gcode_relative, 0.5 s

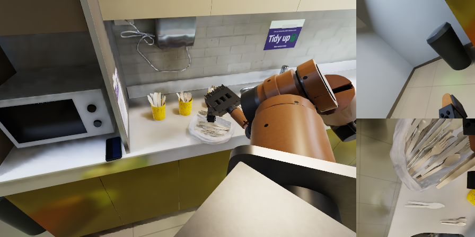R 495 -724 119, 14 -24 -96, -54 79 -27, 5, tips -96 -84 138, -85 -98 140, -50 -96 128, -37 -90 43, -19 -109 34. L 565 510 -243, 86 31 -41, 31 -95 -8, 151, tips -95 46 167, -183 208 116, -160 232 110, -37 90 43, -18 109 35. Base. Head -45 38. Camera 77 -41 687, 56 -55 -61, -71 -71 -1

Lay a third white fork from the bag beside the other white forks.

T1 G91 G1 X15.2 Y-6.0 Z9.5 A-0.2 B-5.2 C-8.7 S4.1
